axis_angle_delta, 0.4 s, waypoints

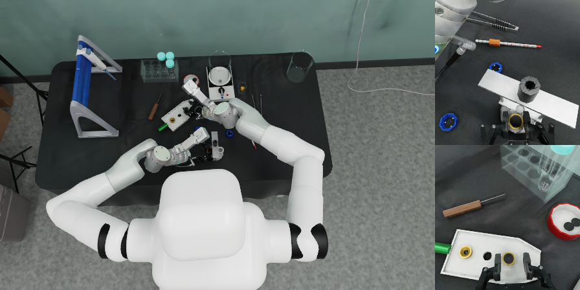R 557 103 52, 48 60 -64, 79 -62 1, 32. L 366 16 52, 36 -68 -64, -88 -48 0, 22. Camera -42 -16 1229, 34 0 -94, 0 -100 0

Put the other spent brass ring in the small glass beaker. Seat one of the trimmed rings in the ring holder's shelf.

right position: -0.2 0.4 -0.2; rotation: -0.05 0.87 0.49 0.2; gripper: 3.3
left position: 0.0 0.0 0.0; rotation: -0.31 0.95 -0.03 0.1; gripper: 1.7
